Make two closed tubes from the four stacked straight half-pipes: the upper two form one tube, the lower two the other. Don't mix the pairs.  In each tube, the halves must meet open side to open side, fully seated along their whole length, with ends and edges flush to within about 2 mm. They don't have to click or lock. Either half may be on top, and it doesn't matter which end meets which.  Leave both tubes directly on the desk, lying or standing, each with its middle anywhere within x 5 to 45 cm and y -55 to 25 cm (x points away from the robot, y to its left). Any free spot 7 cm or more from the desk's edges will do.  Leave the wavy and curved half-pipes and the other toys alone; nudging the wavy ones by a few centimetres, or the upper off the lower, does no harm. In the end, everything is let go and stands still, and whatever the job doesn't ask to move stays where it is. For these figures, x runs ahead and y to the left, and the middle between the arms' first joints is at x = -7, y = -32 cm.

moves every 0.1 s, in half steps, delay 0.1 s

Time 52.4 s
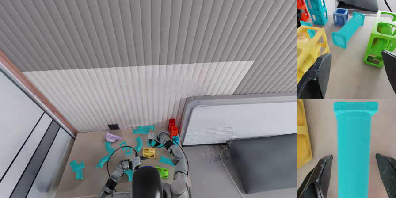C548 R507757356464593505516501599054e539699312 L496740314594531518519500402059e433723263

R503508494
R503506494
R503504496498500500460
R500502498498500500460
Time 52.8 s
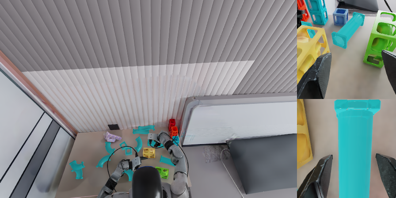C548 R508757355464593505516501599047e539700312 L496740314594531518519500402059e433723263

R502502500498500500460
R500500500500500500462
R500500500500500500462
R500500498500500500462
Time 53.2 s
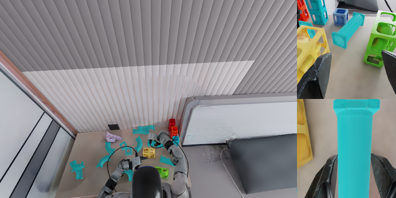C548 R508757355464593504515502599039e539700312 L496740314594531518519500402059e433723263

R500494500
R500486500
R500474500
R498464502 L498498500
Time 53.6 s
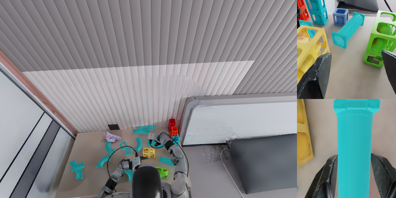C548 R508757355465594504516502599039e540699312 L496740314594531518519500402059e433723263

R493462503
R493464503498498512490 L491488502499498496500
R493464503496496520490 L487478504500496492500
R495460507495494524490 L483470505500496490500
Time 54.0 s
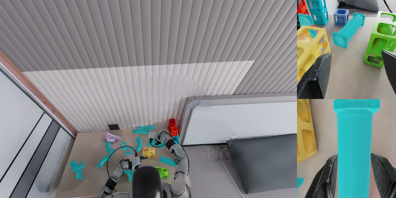C548 R509752355464593503515503599039e542697313 L495739314594530518519499402059e432723262

R495466507496496520490 L487474504502498490500
R495464505498496522490 L485472505502498490500
R496462501497496524490 L483472505502496488500
R494460499497496528490 L480470506500494488500
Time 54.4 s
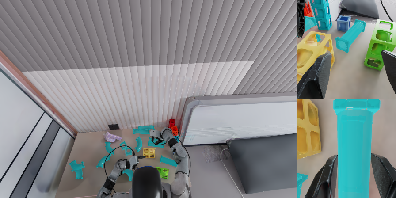C548 R509747356454589500512507599039e543696313 L493735314595524520521499402059e431722261

R494466497495496526490 L482470507502494488500
R495464493495496528490 L482470507502496488500
R494462491495494528490 L483472505502496488500
R492460486494494529490 L482472507503494486500
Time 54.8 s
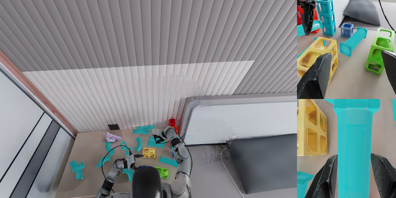C548 R509742355443582496509511599039e546695312 L490730315596518523524498403059e431722260

R488464488495494526490 L484478507500494488500
R492466486495496526490 L487480506500496490500
R489464482497496526490 L487482506500496490500
R490462480497494528490 L487482506502494488500
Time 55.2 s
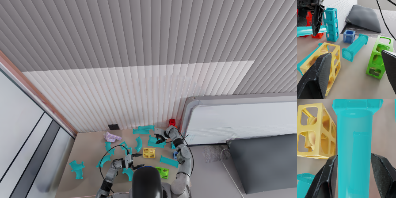C548 R509738352433574491505516599039e549695311 L487726316596512526526496404059e430722259

R486458479497494528490 L484482507502494488500
R486460479497494528490 L487482506502494488500
R486460477497494528490 L489484506500496488500
R484460477497494528490 L491486504500496488500
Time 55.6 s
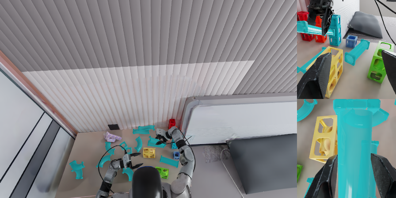C548 R508733348424564487500519598039e553697309 L485724317596506529529496404059e431722257

R486460477497494526490 L491486506500496488500
R487466483498496522490 L491488504502496490500
R489468482498496520490 L491490504502496490500
R488466479498496522490e518494491 L493492505500496490500
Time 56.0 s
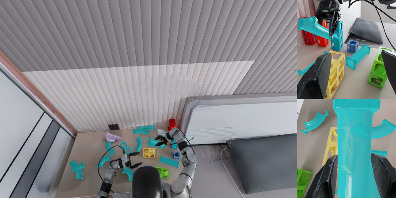C548 R506729344418554483495521598039e556698307 L484722318595500531531494405059e431723257

R486462475497496526490e520494490 L493490505500494490500
R483466472495496526490 L491490504500494488500
R484470479496496522490 L493492503502496490500
R485468481498496522490 L493492505502496490500
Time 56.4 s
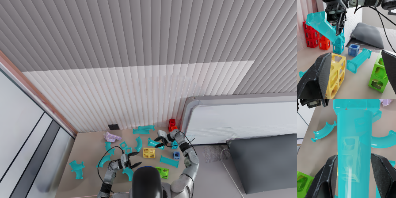C548 R505725340413545480490523597039e559698305 L483720318594495533533493406059e432723256

R485466481497496524490 L493494503502496490500
R486464477497496526490 L493494505500496488500
R486462477497496526490 L493494505500496488500
R489464484500498522490 L495494503500496492500
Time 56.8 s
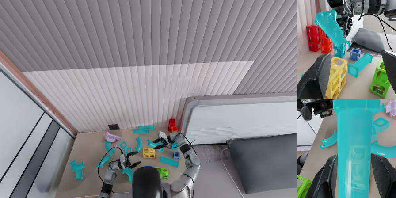C548 R503723336409534476485526595039e561699304 L482719319593489535535492407059e433725255

R487464485500498522490 L495494503502496492500
R485466483499498524490 L495494503502496490500
R481464480497496526490 L495494503502494488500
R480462478497496528490 L495496503500494488500
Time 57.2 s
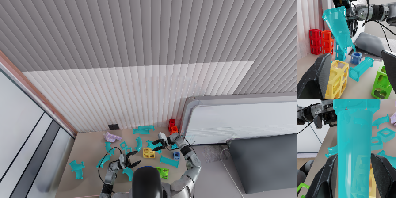C548 R501719332406524474481526595039e562701302 L481718319591484537536491407059e435725255

R485468485498498522490 L496496501500496492500
R485468485499498524490 L495496503500496490500
R481468484499496526490 L497498504500496490500e517512497
R477466481497496528490e496510497 L497498504500496488500
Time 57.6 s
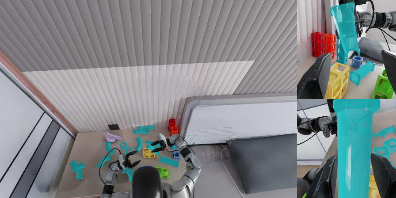C548 R498716329405513472476526593039e562703300 L481718320589479540538489408059e436727254

R477466483497496528490e496508497 L498500502500496490500
R477470483495496528490 L498504502500496492500
R476470487497496528490 L498500502502496490500
R478474488495496526490 L498500502502496490500
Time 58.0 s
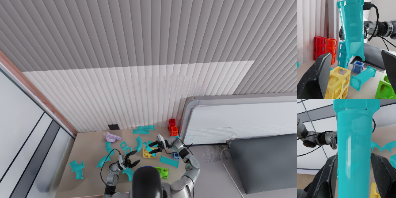C548 R494712326405499469470525592039e561705300 L480717320587473542540487409059e439729254

R480476490495498524490 L498500502500496490500
R485478495496498520490 L500500500500496492500
R486480499499500518490 L500500500500498492500
R487480502499500518490 L500500500502498492500
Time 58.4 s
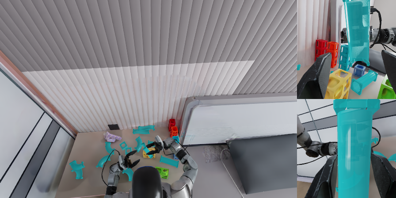C548 R490710324406489467465524591039e558708300 L480717321584468544541485410059e441730253

R485480501499500518490 L500500500500498492500
R489482504497500518490 L502498500500498492500
R491482504497500516490 L502498500499498494500
R491482502497498514490
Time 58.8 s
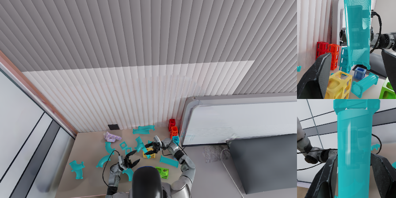C548 R487709324408482466462523590039e555710301 L480717321582465545542484411059e442730253

R491482502499498514490 L502500500499500494500
R491482502499500514490 L502500500499500494500
R493484503499500514490 L502502500499498494500
R495484503500500512490
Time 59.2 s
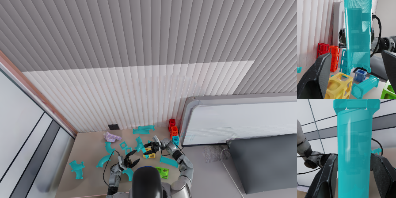C548 R485709324409476465460522589039e553712301 L479717321581463546543483411060e443731253

R495484503500500512490
R493482505500500512490 L502500498501500496500
R491482504500500512490 L502500500
R493484505500500512490 L500500500501500494500
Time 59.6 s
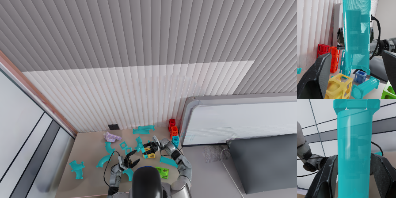C548 R484708324410473465459521589039e551713301 L480717321580462547543483412060e444731253

R493484505500500512490
R493482505500498512490 L500498500501498494500
R495484503500500512490
R499486504500500508490
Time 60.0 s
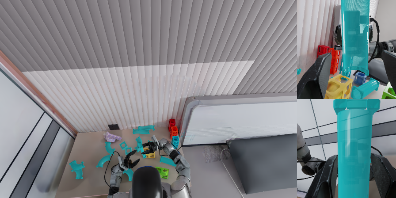C548 R482708324412469464457520588039e549713302 L479717321578460547543482412060e444731253

R502486502501500506490
R502488502
R502488500
R502488502499500506490
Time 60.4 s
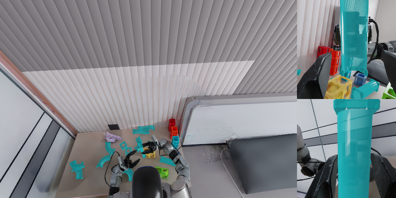C548 R482707324412468464457520588039e548713302 L480717321578459547543482412060e445732252

R502490500
R500492500
hold
hold
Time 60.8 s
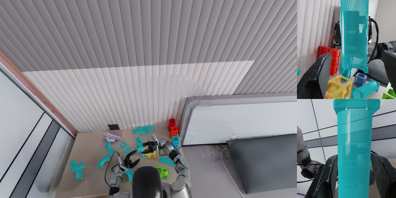C548 R482706324413466465457519588039e548713302 L480717321578459547543481412060e445732252

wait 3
L511498506
L522498512
L528498513
L530498514
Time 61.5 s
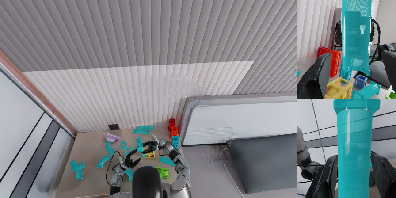C548 R482706324413466464457519588039e548713302 L481716323577458548544481412060e446732253

L530498514
L523500508
L517500505
L513500505
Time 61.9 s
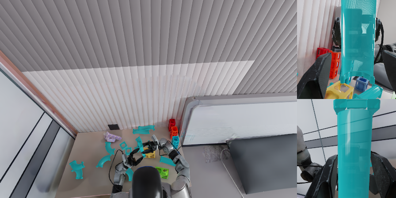C548 R482706324413466464457519588039e548713302 L485716325577458548544481412060e447733255

L511500504
L508500502
L506502501
L504500501
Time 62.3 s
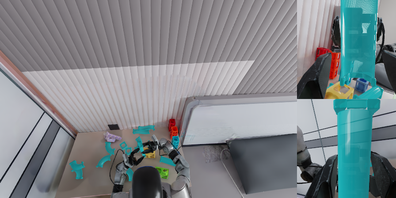C548 R482706324413466464457519588039e548713302 L486716325577458548544481412060e448733256

L504500501
L504500501
L504500499500502500460
L502500498500502500460
L500500500500502500460
L500500500500500500462
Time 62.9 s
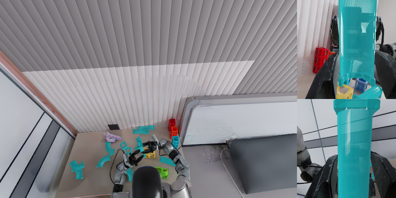C548 R482706324413466465457519588039e548713302 L487716325578458547543481412039e448733256

L500500500500500500462
L500502500500500500462
R500502498500500500520
R500500498500500500520
R500500498500500500517
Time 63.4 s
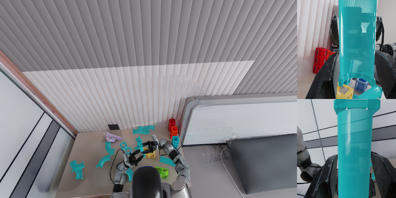C548 R482706324413466465457519588048e548713302 L487716325578458547543481412039e448733256

hold
R502504502
R502504502
R502504502
R511502508 L489500496
R522502512 L480500490
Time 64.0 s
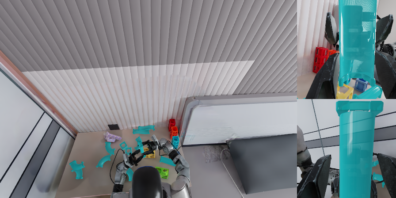C548 R482706324413466464457519588058e548713302 L487716325578459547543481412039e448733256

R519500510 L479498492
R516494513503502494500 L476500497499500506490
R513492517504502489500 L471504501500504512490
R515492519505504485500 L465512501499506516490
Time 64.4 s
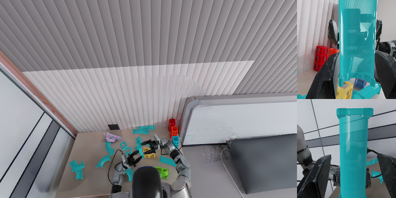C548 R485706326412468465458520588058e549712302 L484717324580461546543482411039e446732255

R510492514504502489500 L469510502500504512490
R507494516505504485500 L471512505497504516490
R504494519508504481500 L470514508498506522490
R506496523509506475500 L468516510497508526490
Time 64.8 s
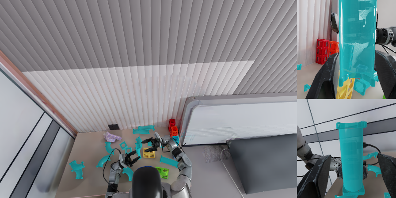C548 R487705329409476467462521590058e552709304 L480719324585470543540486410039e441730257

R501498515506504481500e512470512 L474512507499504518490
R505502517506504477500e512466512 L475514505498506522490
R506502523505506474500 L475514505498508530490
R506500523505506476500 L474514507498506530490
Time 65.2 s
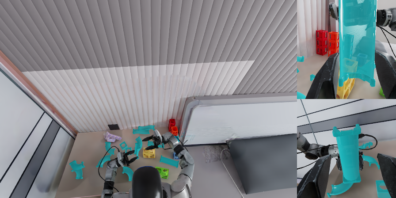C548 R488705332406491468467522592058e554703306 L476722324591482538537490407039e437727260

R509508528505508474500 L479512504497506528490
R512512531507508473500 L479510502497508528490
R514512533507508473500 L482510501498508530490
R516514534507508473500 L486510499499508528490
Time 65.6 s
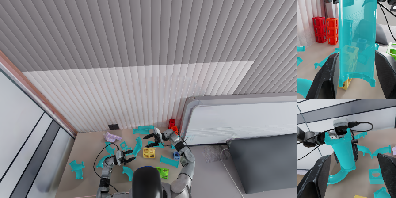C548 R489706337404505471473524593058e554698308 L473724325595500532532495405039e432723262

R516516532507508473500 L488508498499508528490
R518518534508508471500 L488506498498508530490
R514512523506506481500 L490502500500504520490
R514514523506506481500 L492502500500504520490
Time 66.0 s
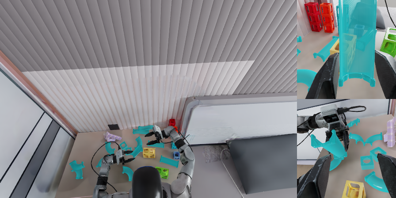C548 R491709341405521475480524595058e553694310 L472727323595516526527499404039e428719264

R516516525506506479500 L494502499500506522490
R518518532507508475500 L494504497499508528490
R516514525506506481500 L494502499500504520490
R514516523506506481500 L494502499500504520490
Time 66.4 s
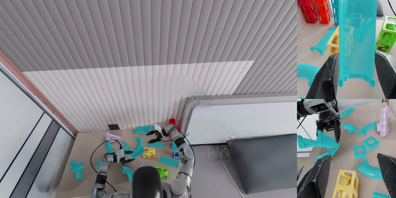C548 R494711345408533479486523596058e552691311 L472728322594528521522501402039e426716265

R514518525506506479500 L496502499500504522490
R515520527507506475500 L496502497501506527490e482466511
R514518523506506479500 L496502499500504522490e484470509
R516520521506506479500 L496502499500504520490
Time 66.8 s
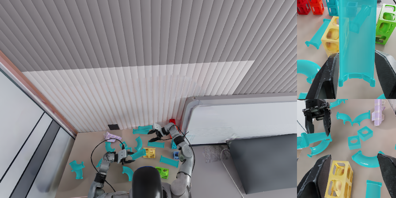C548 R495715348412544482491521597058e550690312 L473730321590541516516502401039e424712267

R516522521506506479500 L500502498500504520490
R517524526506506477500 L498504500501504525490
R516522523506506479500 L496506501502504523490
R518522522508506479500 L498506502500504522490
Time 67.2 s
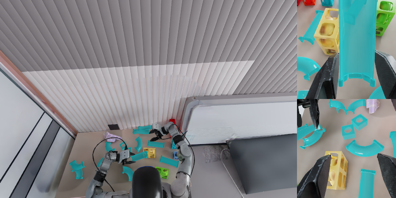C548 R498719351417554486496520598058e548688313 L474731319585552511510503401039e423709269

R518522522508506477500 L498508500499504524490
R518524522508506477500 L498510498501504527490
R516524521508506479500 L496510499501502525490
R519524520508508479500 L496510501502502523490
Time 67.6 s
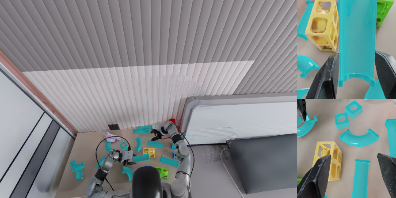C548 R500723354424564489500517599058e546688314 L475733317577563505504503400039e423707271

R519526520508508477500 L495512503501502525490
R519526518509506475500 L498516502501502525490
R517524516508506477500 L496514501501502525490
R516526513506506477500 L498518502501502525490
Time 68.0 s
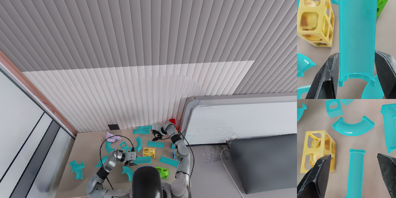C548 R502728356431573494505513599058e545688314 L476736316568573501499502400039e423705274

R516526511506506477500 L497518504502504523490
R518528514509506475500 L497522504499504524490
R516528511508504477500 L497520504502502523490
R517528509508504479500 L497522504502502521490
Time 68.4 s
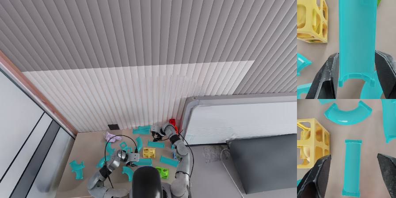C548 R505734357441580498509510599058e545688314 L477740315558582498494501400039e424704278

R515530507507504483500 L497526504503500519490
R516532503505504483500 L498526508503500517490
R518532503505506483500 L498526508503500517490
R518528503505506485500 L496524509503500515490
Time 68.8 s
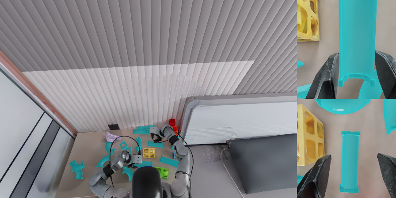C548 R506739357448586501512506599058e545689314 L478745313549587494490499400039e426705281

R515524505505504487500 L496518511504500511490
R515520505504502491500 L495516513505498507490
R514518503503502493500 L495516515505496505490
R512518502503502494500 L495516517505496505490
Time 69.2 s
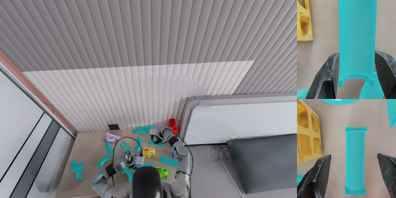C548 R508744356453588503513504599058e545691314 L478750312543590493488498401039e427706283

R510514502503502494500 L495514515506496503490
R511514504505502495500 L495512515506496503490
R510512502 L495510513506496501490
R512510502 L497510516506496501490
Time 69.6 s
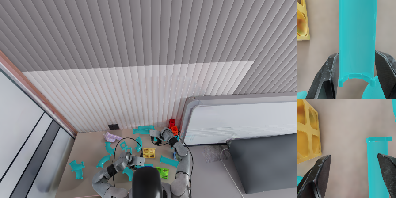C548 R508747355454589503514504599058e545692313 L478753312542591493488497401039e428707283

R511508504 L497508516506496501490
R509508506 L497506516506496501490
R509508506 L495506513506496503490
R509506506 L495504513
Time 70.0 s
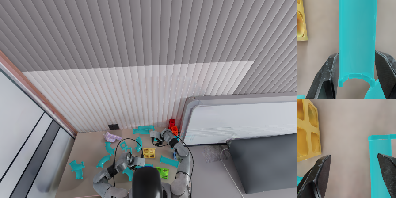C548 R509749355454589503514503599058e546693313 L479755312541591493488498401039e428708283

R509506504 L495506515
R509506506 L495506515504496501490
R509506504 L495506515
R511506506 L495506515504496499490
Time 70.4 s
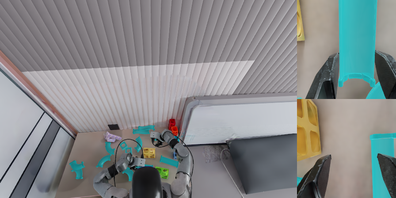C548 R509750354454589503514503599058e547694312 L479757311540591493488497401039e429709283

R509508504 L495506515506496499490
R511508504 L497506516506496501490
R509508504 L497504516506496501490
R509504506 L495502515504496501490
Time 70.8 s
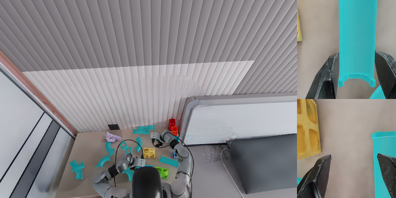C548 R509752354454589503514503599058e547695312 L479759311541591493487498401039e429710282

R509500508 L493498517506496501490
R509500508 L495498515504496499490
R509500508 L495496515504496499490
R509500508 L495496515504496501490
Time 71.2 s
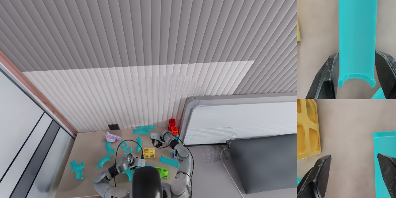C548 R509752354454589503513503599058e547695312 L479760311541591492487497401039e429710282

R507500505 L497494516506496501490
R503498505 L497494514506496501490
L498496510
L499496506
